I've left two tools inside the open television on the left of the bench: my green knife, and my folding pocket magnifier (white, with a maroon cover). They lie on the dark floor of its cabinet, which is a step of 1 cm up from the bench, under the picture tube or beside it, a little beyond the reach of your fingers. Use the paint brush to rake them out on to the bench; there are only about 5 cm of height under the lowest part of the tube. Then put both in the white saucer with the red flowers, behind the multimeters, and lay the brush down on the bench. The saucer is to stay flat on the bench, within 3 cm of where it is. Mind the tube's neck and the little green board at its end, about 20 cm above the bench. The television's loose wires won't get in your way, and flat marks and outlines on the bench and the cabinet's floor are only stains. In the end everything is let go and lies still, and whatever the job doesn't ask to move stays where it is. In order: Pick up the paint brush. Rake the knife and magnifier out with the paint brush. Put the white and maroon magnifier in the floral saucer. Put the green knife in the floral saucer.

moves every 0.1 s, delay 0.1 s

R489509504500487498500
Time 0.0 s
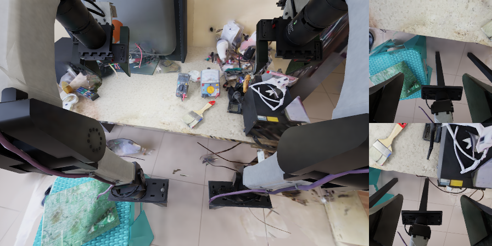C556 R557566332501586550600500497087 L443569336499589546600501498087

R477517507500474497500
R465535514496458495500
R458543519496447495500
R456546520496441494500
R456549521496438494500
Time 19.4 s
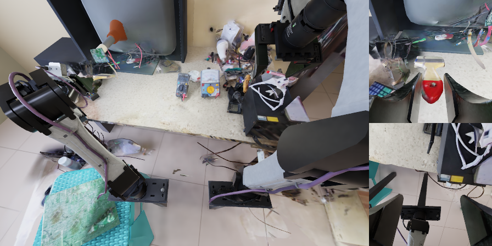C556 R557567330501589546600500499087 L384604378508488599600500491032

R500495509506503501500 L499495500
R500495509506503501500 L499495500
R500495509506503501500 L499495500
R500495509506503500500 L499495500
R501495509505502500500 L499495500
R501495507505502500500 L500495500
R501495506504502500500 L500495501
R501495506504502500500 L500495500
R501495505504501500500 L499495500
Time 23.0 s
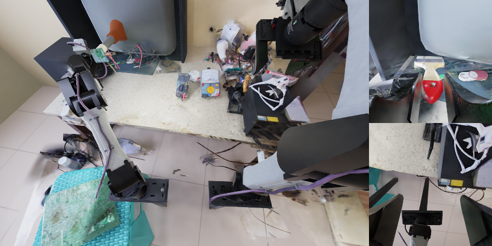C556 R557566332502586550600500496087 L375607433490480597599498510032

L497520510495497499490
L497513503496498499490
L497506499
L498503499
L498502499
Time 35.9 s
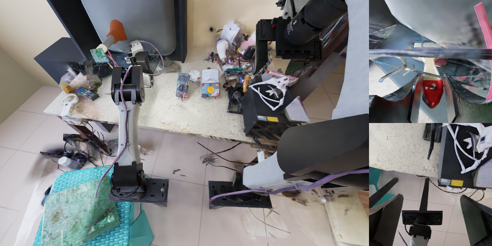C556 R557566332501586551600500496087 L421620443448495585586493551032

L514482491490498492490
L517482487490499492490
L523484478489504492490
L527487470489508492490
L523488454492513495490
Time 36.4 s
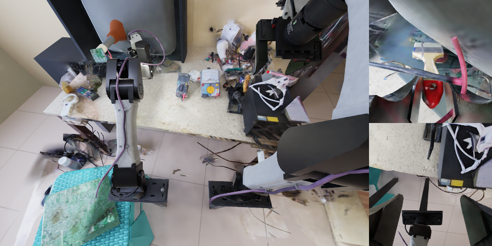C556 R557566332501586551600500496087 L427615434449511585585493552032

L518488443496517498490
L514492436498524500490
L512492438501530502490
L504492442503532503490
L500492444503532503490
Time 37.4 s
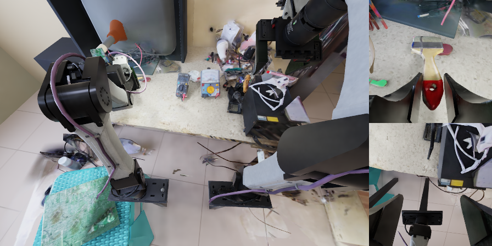C556 R557566332501586551600500496087 L431618390492520598599492510032

L504480513515505502490
L501483525515503502490
L501492531512501501490
L502489525510501501490
L501482517509501501490
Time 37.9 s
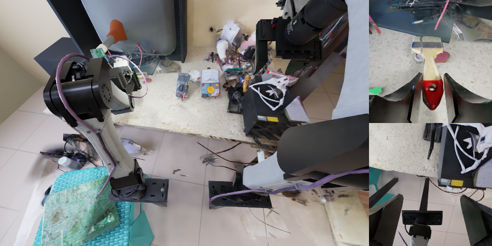C556 R557566332501586551600500496087 L430619395494513599599493507032

L501484507507501501490
L500490502503500501490
L500490502503500501490
L500491502503501501490
L500490502503501501490
L500490502503501501490
L501490502503501501490
L501490502503501501490
L501491502503501501490
L500491502503501501490
L500490502503500501490
L500490502503501501490
L500490502503501501490
L500491502503501501490
L501490502503501501490
L507487503501504502490
L513484505499507503490
L514487504496508502490
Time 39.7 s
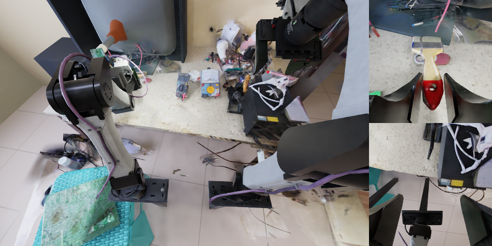C556 R557566332501586551600500497087 L431620394494515599599493507032

L515486504496508502490
L508490497496506502490
L501497488496505501490
L499498484497505501490
L500499481497506501490
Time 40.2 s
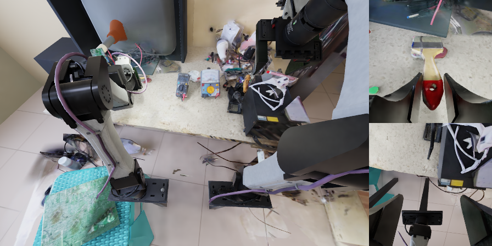C556 R557566332501586551600500496087 L432619393498521598600493503032

L498499476496507501490
L498499473496508501490
L500500466495507501490
L503501462494507500490
L502503455494510500490
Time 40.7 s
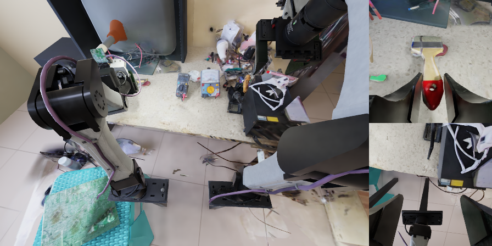C556 R557566332501586551600500496087 L430618383502524597600494499032

L499505451494513500490
L496507449495515500490
L499508449495517500490
L506508462495516500490
L512508473496514499490
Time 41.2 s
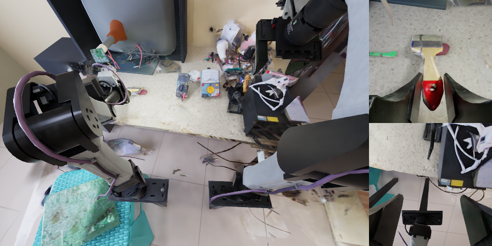C556 R557566332501586551600500496087 L424618366511528595599495490032

L514506486500510497490
L512505492505507494490
L509498494510505494490
L507490498514504495490
L505486501513503497490
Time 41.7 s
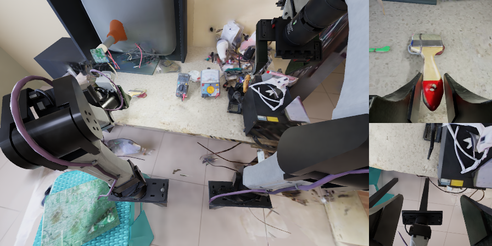C556 R557566332501586551600500496087 L427620363517523596598491485032

L503483502513503498490
L502486502510503499490
L502492500506503499490
L501495500503501500490
L500497501502499501490
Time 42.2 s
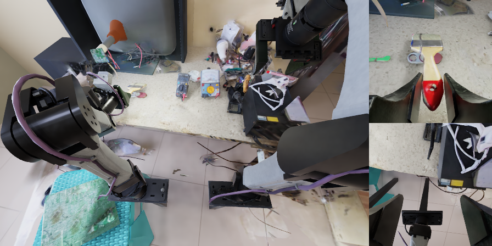C556 R557566332501586551600500496087 L427616364518514597598492483032

L499497500
L500497500
L499497500
L500497500
L500497500
L500497500
L500497499
L500497499
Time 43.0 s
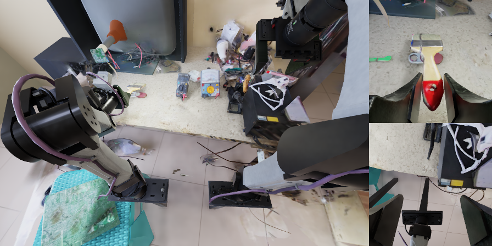C556 R557566332501586551600500496087 L427615364517514598598492484032

L500498499
L500498500
hold
hold
hold
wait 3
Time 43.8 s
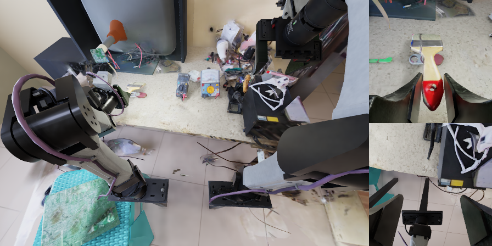C556 R557566332501586551600500496087 L427615364517513598598493484032

hold
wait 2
L517498498497503501490
L533495497495505503490
L553483498494507505490
L563475501493507507490
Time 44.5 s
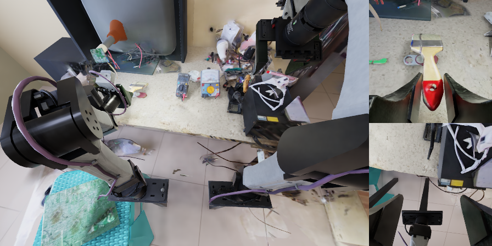C556 R557566332501586551600500496087 L439610364523514596597495477032

L559486499491505505490
L550500498488502503490
L525530495487499502490
L507550493489498502490
L494555489493498502490
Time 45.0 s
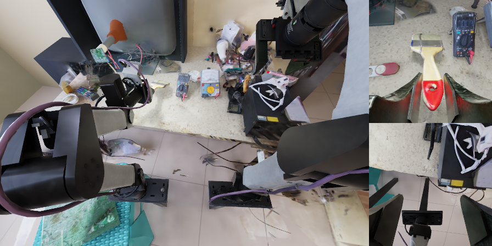C556 R557566332501586551600500496087 L457612363531522593595495470032

L491556485495499502490
L490536490502499503490
L491531492503499504490
L494533493501499503490
L495533493
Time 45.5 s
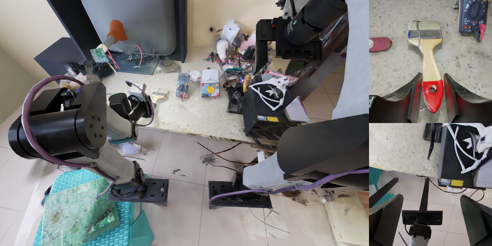C556 R557566332501586551600500496087 L456630358530525592595494470032

L494531495
L494530494
L495526495
L496524494497499502490
L496519494496499501490
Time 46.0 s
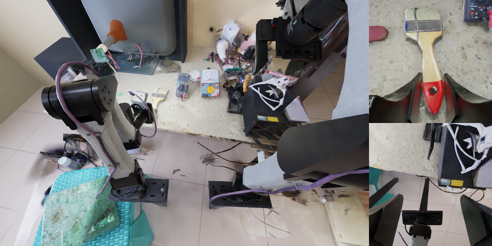C556 R557566332501586551600500496087 L455637358530522593595496470031

L496516494495499501490
L495515495494498501490
L493515496493496501490
L493515496493496501529
L494515496493496501529
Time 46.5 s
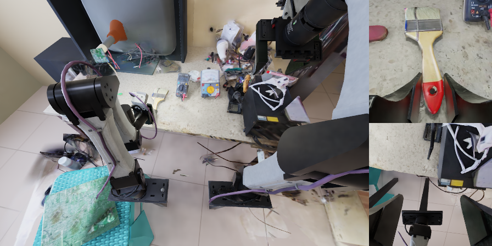C556 R557566332501586551600500497087 L455638358529522593596496471046

L494515496493496501526
L496514496494498500500
L497513496494499500500
L498513496494499500500
L498513496494499500500
L499497498495500500500
L500482500497501501500
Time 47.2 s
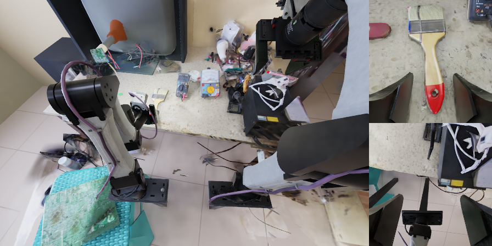C556 R557566332501586551600500497087 L454638357527524593596496473059

L499466501
L499462501
L500483499493501500500
L499504498491500499500
L499524494487499499500
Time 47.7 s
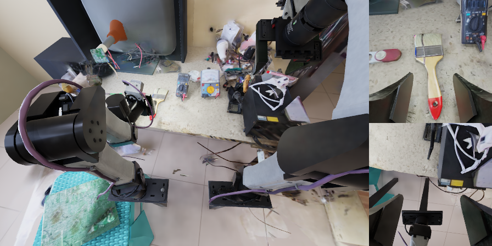C556 R557566332501586551600500497087 L454622359527518595596499473059

L498528492488498499500
L498523494490499499500
L498519495492499500500
L498517495493499500500
L498515495493499500500
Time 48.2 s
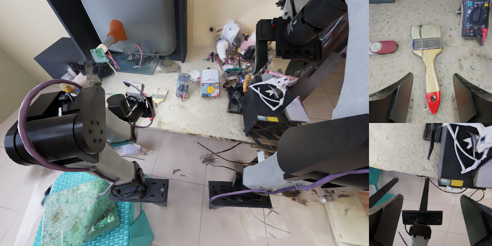C556 R557566332501586551600500497087 L454625358527522594596497473059

L498515495493499500500
L498515495493499500500
L498515496494499500500
L498514496494499500500
L498513496494499500500
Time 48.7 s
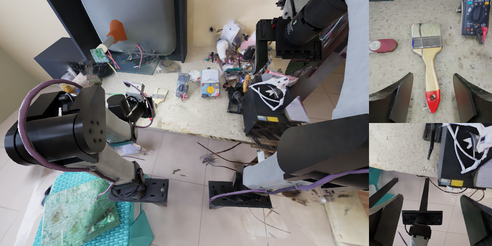C556 R557566332501586551600500497087 L454626357527523593596496473059

L498511496495499500500
L498511497495499500500
L498510497496499500500
L498509497496499500500
L498509497496499500500
L498510497496499500500
L498509497496499500500
L498509497496499500500
L498509497496499500500
L498509497496499500500
L498509497496499500500
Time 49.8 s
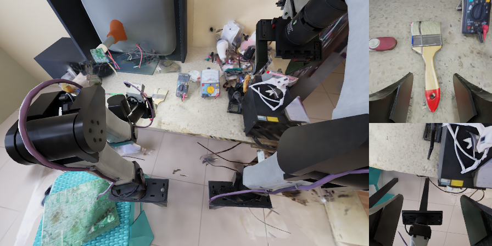C556 R557566332501586551600500497087 L454626357527524593596496473059

L498509498496499500500
L498507498
L499505499
L499503500
L499502500
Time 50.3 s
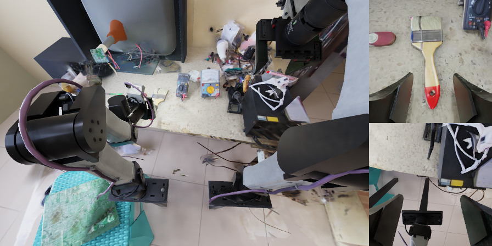C556 R557566332501586551600500497087 L454628357526527593596494474059

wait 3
L496499510499492499500
L493497519498483497500
L485497529496469496500
L481494537495460495500
L472495539494451494500
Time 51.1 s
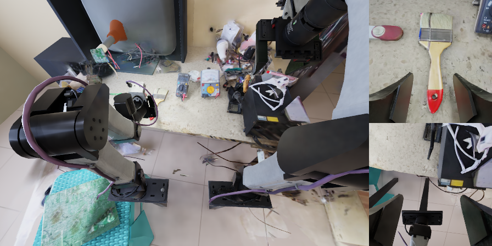C556 R557566332501586551600500497087 L452630362507532594600493495059

L465499535493446494500
L461504530491443494500
L460506524490442495500
L462507519489443497500
L464508513488444498500
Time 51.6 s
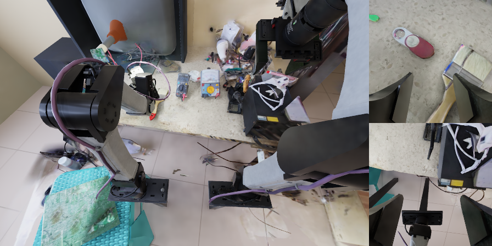C556 R557566332501586551600500497087 L441629379453542578583490555059

L463510505488447500505
L461510498487449501505
L465510491486454502500
L471508489486459503500
L474506483486465503500
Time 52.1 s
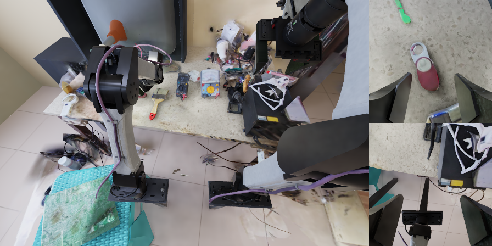C556 R557566332501586551600500497087 L432631390422551536539494592063

L477504478486470504500
L484502474488480504500
L489500473489488505500
L498500481494495502500
L505498496501498499500
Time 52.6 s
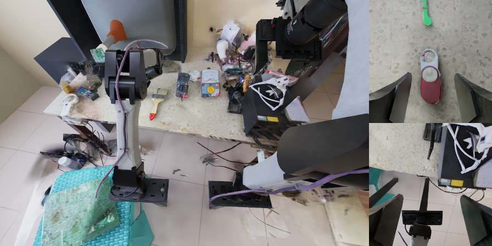C556 R557566332501586551600500497087 L428633388417554513517502599063

L505498501
L505498500
L503498500
L503497500
L503497500
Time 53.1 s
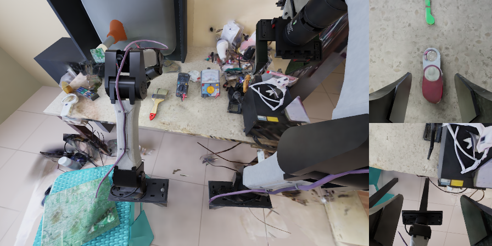C556 R557566332501586551600500497087 L428633388417555513516500599063

L503497500
L502497500
L502497499
L502497499
L502497499
L501497499
L501497499
L501497499
L491505497497500504500
L480513496495500507500
L477518496495500507500
L473522496495500508500
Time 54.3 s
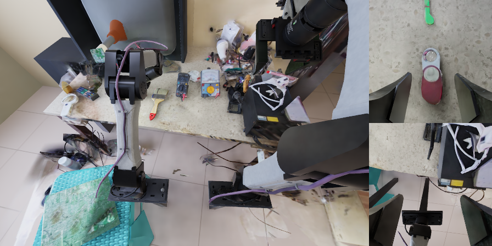C556 R557566332501586551600500497087 L425636388417554513516501599063

L477522497496500507500
L484521499497501505500
L491518500497501504500
L495515500497501503500
L495512498497500503500
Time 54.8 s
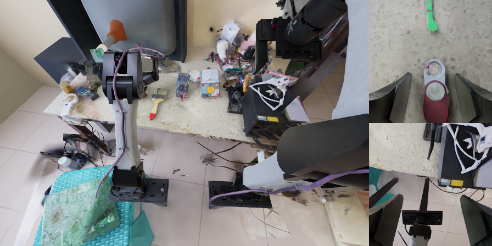C556 R557566332501586551600500497087 L422641388416552513517502599063

L495509496497500503500
L499504498499500502500
L502499500500500500500
L502499500500500500460
L502499500500500500460
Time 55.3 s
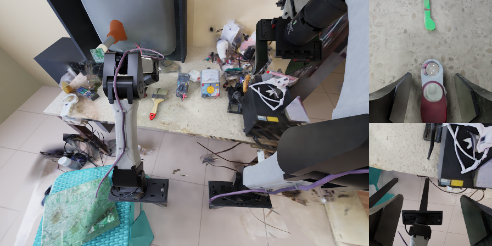C556 R557566332501586551600500497087 L422641388416552514517501599048

L502499500500500500460
L502499500500500500468
L501499500500500501468
L501499500500500501468
L508480500502500503490
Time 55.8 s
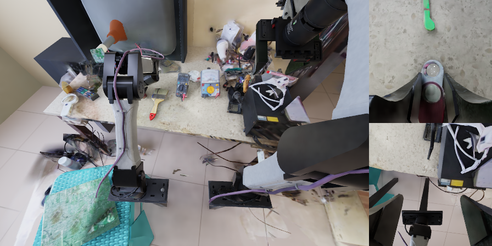C556 R557566332501586551600500497087 L422641389416552514517501599032

L514461500503500505490
L511461500504499505490
L509463501504500504490
L504481499502500502490
L499496497499499500490
L499496497
